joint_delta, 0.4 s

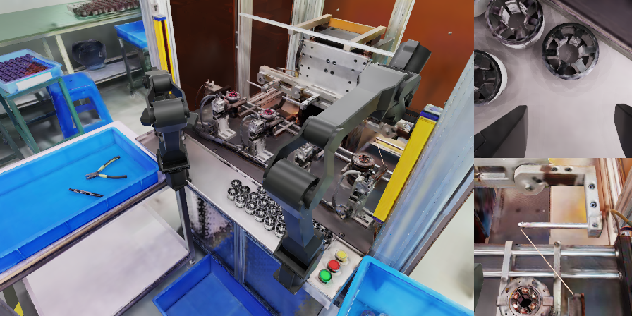R joints 0 70 74 -44 -1 -1, 355 -220 395, 76 2 -65, 2 -100 0, 86. L joints 63 56 34 -50 9 28, 111 381 184, 28 18 -94, 56 -83 0, 43. Camera -338 -377 785, 54 54 -65, 71 -71 0

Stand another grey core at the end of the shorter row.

L111355464344463462501
